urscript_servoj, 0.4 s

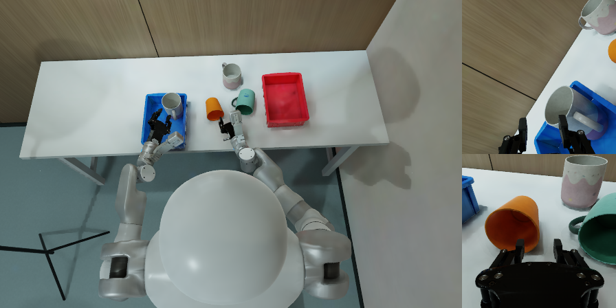R joints 24 10 -47 -67 32 8 -18, 596 -5 45, 89 30 -35, 32 -95 -1, 37. L joints 5 19 4 -100 31 2 -12, 550 235 175, 97 -22 -12, -23 -60 -77, 37. Camera -7 -14 1184, 36 -1 -93, -2 -100 0
servoj([0.4166, 0.1711, -0.8149, -1.1672, 0.5572, 0.1326, -0.3189]) # right
rq_move(123) # right
servoj([0.0880, 0.3280, 0.0755, -1.7446, 0.5406, 0.0353, -0.2108]) # left
rq_move(122) # left

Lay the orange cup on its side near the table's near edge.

servoj([0.4246, 0.1603, -0.8163, -1.1494, 0.5546, 0.1193, -0.3160]) # right
rq_move(118) # right
servoj([0.1254, 0.3398, 0.1044, -1.6578, 0.6396, -0.1394, -0.0090]) # left
rq_move(121) # left
